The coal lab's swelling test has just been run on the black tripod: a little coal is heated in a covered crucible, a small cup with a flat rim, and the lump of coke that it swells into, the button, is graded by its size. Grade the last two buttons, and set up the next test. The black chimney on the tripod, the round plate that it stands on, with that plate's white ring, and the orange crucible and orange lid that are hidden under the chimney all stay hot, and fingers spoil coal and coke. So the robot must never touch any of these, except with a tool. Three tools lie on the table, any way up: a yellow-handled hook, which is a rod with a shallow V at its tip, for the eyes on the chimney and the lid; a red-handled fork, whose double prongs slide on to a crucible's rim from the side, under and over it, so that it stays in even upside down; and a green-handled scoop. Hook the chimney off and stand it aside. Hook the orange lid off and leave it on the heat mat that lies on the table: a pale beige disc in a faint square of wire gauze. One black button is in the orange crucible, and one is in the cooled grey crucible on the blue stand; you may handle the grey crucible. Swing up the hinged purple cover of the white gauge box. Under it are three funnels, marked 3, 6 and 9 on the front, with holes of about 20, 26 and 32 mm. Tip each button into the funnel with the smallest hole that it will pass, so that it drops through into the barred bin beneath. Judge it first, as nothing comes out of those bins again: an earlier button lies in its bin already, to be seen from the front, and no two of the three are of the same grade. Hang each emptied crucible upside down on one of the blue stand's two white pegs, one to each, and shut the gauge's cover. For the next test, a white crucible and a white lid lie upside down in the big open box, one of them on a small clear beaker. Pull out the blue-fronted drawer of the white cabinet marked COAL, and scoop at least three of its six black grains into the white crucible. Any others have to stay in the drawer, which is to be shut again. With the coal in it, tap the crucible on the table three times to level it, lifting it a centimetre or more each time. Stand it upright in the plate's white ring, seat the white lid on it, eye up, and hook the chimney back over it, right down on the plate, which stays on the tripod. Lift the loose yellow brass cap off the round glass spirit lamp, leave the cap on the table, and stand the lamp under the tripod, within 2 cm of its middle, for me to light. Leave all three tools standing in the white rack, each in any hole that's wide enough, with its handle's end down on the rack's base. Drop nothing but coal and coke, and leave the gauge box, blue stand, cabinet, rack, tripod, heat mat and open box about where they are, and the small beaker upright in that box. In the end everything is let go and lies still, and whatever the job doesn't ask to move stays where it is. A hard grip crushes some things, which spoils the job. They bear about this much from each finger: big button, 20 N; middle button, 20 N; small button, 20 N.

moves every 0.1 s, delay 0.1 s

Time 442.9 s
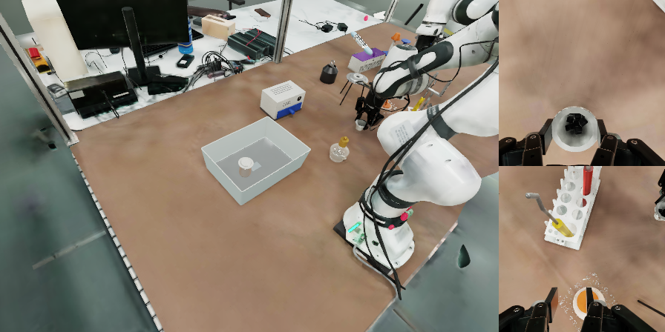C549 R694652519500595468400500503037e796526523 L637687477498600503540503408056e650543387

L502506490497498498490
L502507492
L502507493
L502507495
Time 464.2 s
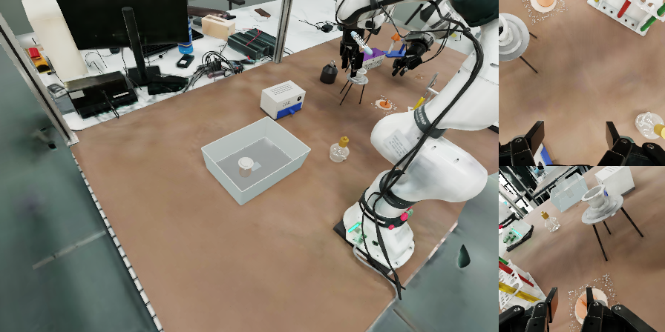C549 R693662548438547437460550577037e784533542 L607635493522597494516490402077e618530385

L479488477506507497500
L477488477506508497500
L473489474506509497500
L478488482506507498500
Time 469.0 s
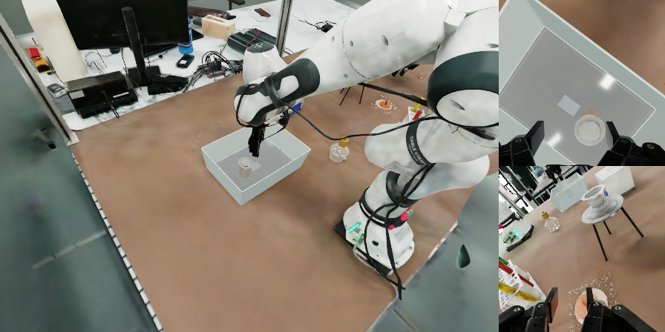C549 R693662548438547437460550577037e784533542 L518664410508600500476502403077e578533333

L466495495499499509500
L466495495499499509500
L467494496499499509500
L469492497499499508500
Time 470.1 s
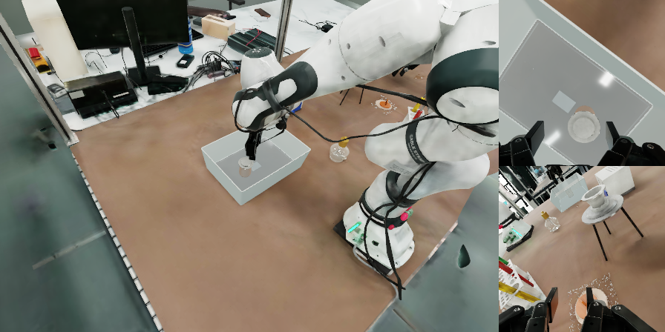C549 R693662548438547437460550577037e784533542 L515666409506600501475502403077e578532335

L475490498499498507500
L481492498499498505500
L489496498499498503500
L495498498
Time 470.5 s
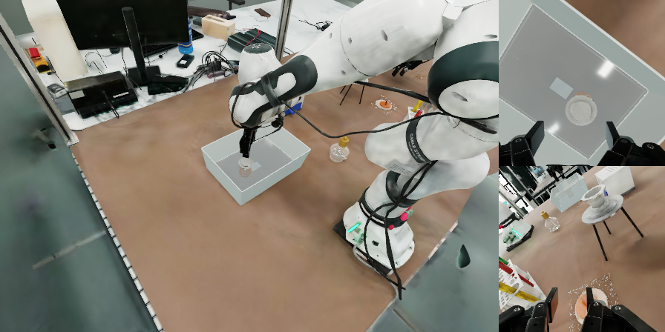C549 R693662548438547437460550577037e784533542 L509664409501600500475501403077e578532336

L497499499
L497499499
L497499500
L497499500
L497499500
L498499500
L498499500
L498499500
L498499500
L498499500
L498499500
L498510499
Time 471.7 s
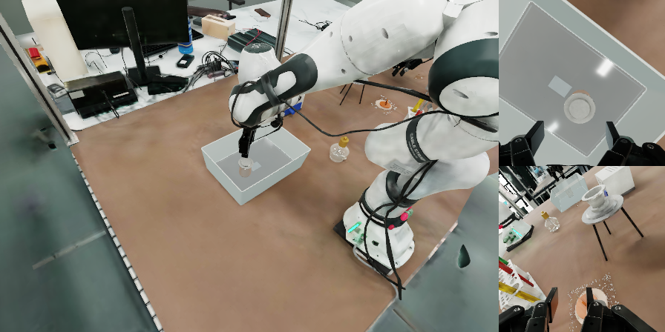C549 R693662548438547437460550577037e784533542 L509664409500600500475500403077e578532337

L498521499
L499531500
L501533501
L504526502
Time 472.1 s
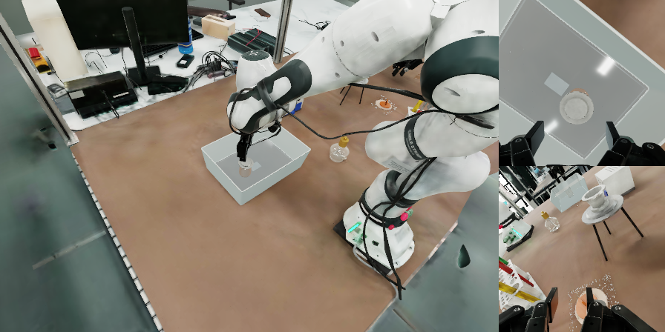C549 R693662548438547437460550577037e784533542 L507669408500600501477501403077e576532339

L504521502
L504518502
L503514501
L504514502
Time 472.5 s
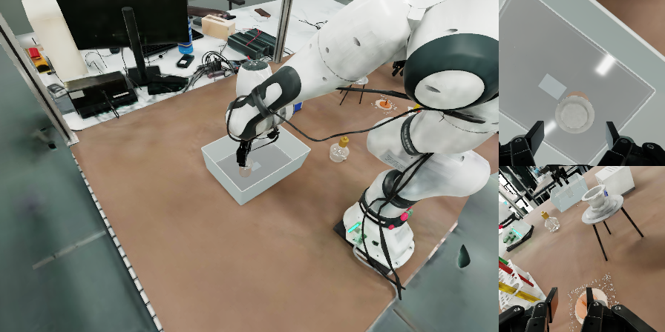C549 R693662548438547437460550577037e784533542 L507676407499600499476499403077e571533342

L504513503
L505513504
L505513505
L506514506
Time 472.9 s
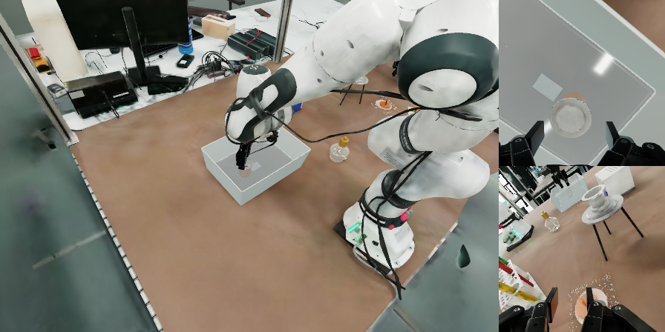C549 R693662548438547437460550577037e784533542 L507678407498600498476498403077e570534343

L506514507502499498500
L506513508503499497500
L507510509503499497500
L506508509503500497500
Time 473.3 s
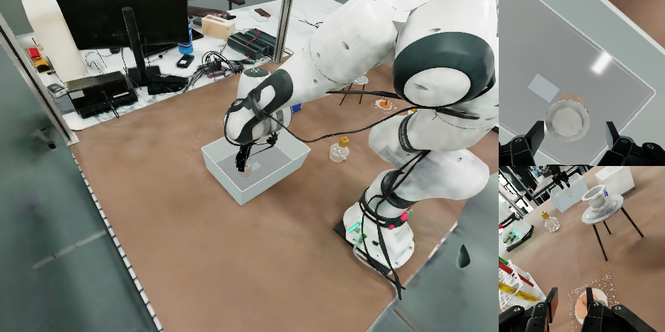C549 R693662548438547437460550577037e784533542 L506680406497600497477496403077e569534344

L506507509504500497500
L506507509504500497500
L506507509504499497500
L506507508504499497500
L507507508503499497500
L507507508503500497500
L507507509503500496500
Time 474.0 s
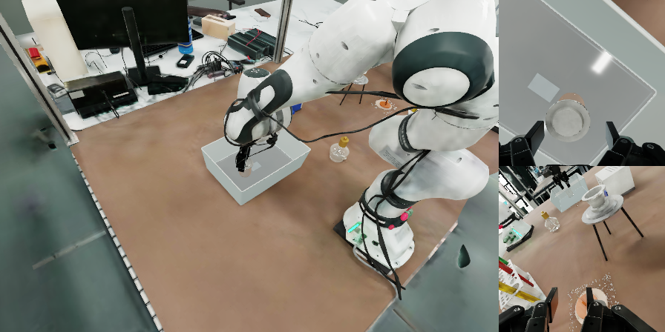C549 R693662548438547437460550577037e784533542 L506680406497600497477496403077e568535344

L507507509503500496500
L507507509503500496500
L507507508503500496500
L507507508503500496500
L506507507503500497500
L505506506503500497500
L504505506502500497500
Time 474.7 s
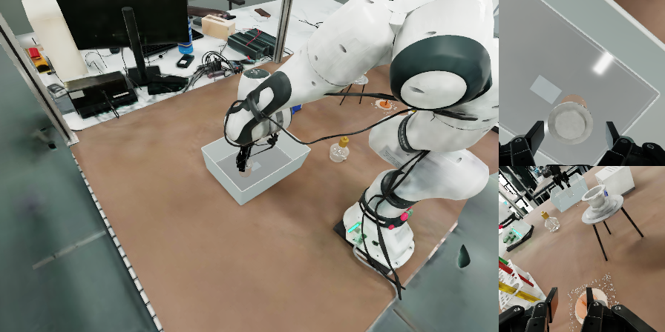C549 R693662548438547437460550577037e784533542 L507681407498600498477498403077e568535344

L504504506502500498500
L503504506502500498500
L503504506502500498500
L503504505502499498500
L503504505502499498500
L503504505502499498500
L503504506502500498500
L503504506502500498500
L503504506502500498500
L502503505
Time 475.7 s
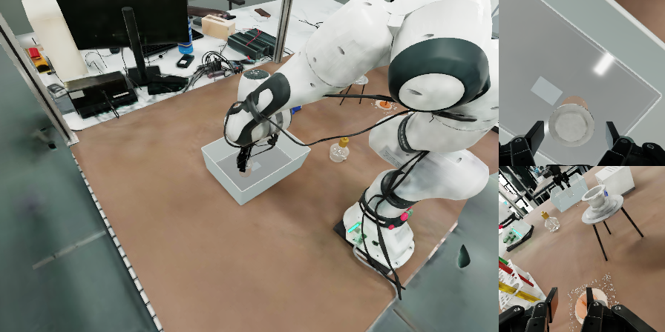C549 R693662548438547437460550577037e784533542 L507681407498600498477498403077e567535343

L502503504
L501502504
L500501503
L500501503
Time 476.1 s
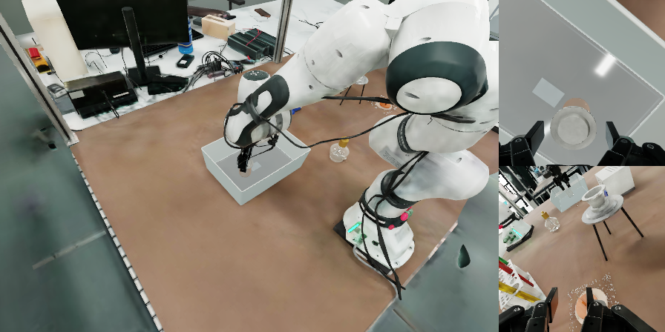C549 R693662548438547437460550577037e784533542 L508682408499600499477499403077e566536343

L499500502
L500500502
L500501502
L500501502
L500501502
L500501502
L500501502
L500500502
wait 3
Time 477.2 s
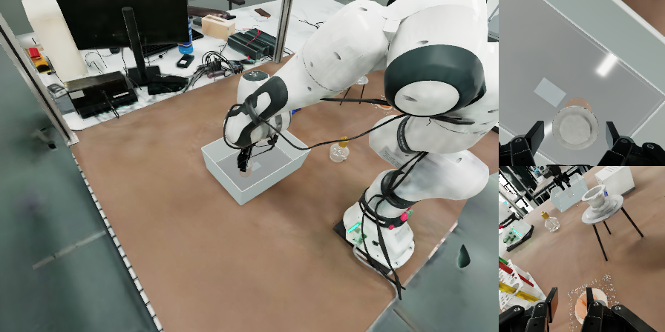C549 R693662548438547437460550577037e784533542 L508682408500600500477500403077e566536342

hold
hold
L500500499500500500460
L500500499500500500460
L500500499500500500460
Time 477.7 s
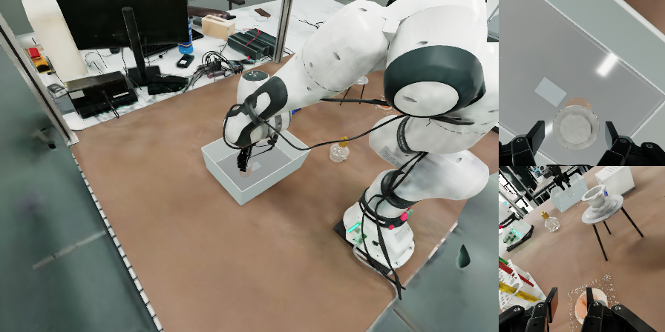C549 R693662548438547437460550577037e784533542 L508682408500600500477500403060e566536342

L500500499500500500460
L500500499500500500460
L500500499500500500460
L500500499500500500460
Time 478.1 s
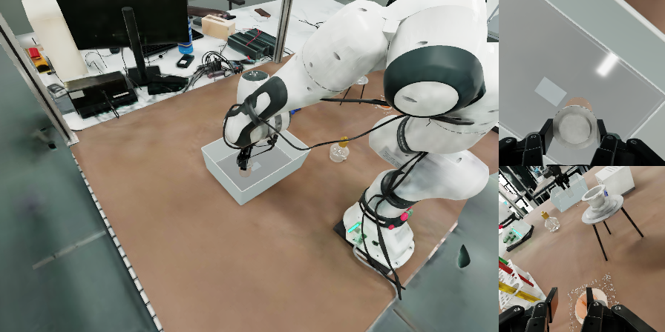C549 R693662548438547437460550577037e784533541 L508682408499600500477500403055e566536342

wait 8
R499488492502500507500 L501492501
R498477485504500515500 L501483501
R493465477505500522500 L501474500
R490458472505500526500 L503468498
